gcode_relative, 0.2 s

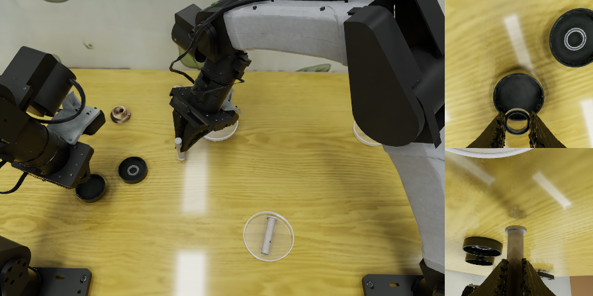R 246 81 53, -39 44 -81, -69 -72 -6, 12. L 177 249 63, 20 -6 -98, -32 -95 0, 20. Camera -86 1 564, 54 2 -84, 2 -100 0

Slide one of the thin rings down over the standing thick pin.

T1 G91 G1 X-0.2 Y-0.5 Z-5.8 A0.1 B0.1 C0.0 S0.0
T2 G91 G1 X0.0 Y0.0 Z0.0 A0.0 B0.0 C0.0 S0.0
